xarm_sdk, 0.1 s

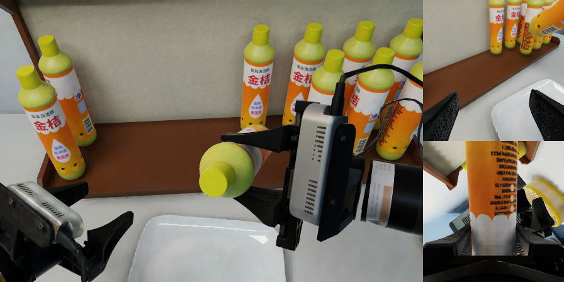R 259 13 265, 41 89 -18, -59 12 -80, 46. L 277 178 164, 78 -55 -30, -58 -81 0, 77. Camera 22 32 550, 69 0 -72, -1 -100 -1
right.set_servo_cartesian([259.0, 13.3, 265.3, -102.5, 35.4, -32.2])
right.set_gripper_position(394)
left.set_servo_cartesian([277.1, 178.3, 164.0, -179.3, -72.4, -36.2])
left.set_gripper_position(654)

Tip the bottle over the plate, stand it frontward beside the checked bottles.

right.set_servo_cartesian([261.9, 13.6, 263.3, -100.3, 3.3, -27.0])
right.set_gripper_position(13)
left.set_servo_cartesian([286.9, 213.4, 161.1, -179.3, -72.3, -29.5])
left.set_gripper_position(667)
